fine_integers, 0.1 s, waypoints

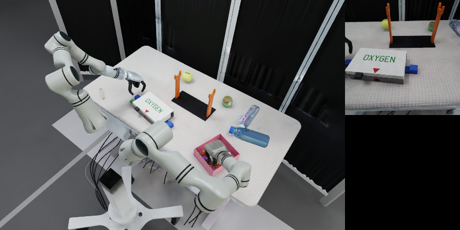R 266 -338 65, -31 6 -95, 50 86 -12, 24, tips -16 97 108, -32 119 134, -29 87 77, -41 86 60, -60 81 54. L 384 262 57, -28 -51 -82, 95 -25 -17, 58, tips 20 86 122, 43 134 141, 36 84 80, 49 85 63, 64 81 53. Camera -328 -574 1150, 50 40 -77, 63 -78 0
26554,-33789,6489,-7673,-27150,454,2398,-1565,9745,10842,-3230,11925,13361,-2862,8694,7745,-4087,8600,6008,-5990,8093,5437,38370,26249,5670,21638,17670,-8228,5832,2047,8633,12184,4267,13364,14146,3556,8428,8049,4855,8529,6338,6422,8112,5326

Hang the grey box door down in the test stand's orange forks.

26541,-33860,6513,-7555,-27063,383,2997,-1540,9785,10767,-3221,11827,13331,-2862,8694,7745,-4087,8600,6008,-5990,8093,5437,38429,26218,5344,21681,17672,-8191,6510,2033,8676,12140,4267,13282,14138,3556,8428,8049,4855,8529,6338,6422,8112,5326
